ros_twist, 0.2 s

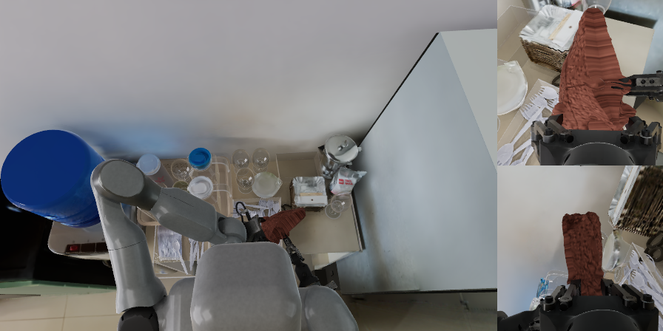R 238 -177 149, 93 35 -9, 0 -26 -97, 30. L 254 -132 122, 19 -50 -84, -93 -36 1, 89. Camera 34 -48 1280, 39 -2 -92, -6 -100 -1

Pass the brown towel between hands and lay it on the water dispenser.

right_twist: {linear: {x: -0.003, y: 0.006, z: 0.002}, angular: {x: 0.02, y: -0.01, z: 0.02}}
right_gripper: {position: 0.000}
left_twist: {linear: {x: 0.002, y: 0.000, z: 0.001}, angular: {x: -0.02, y: 0.02, z: -0.02}}
left_gripper: {position: 0.050}
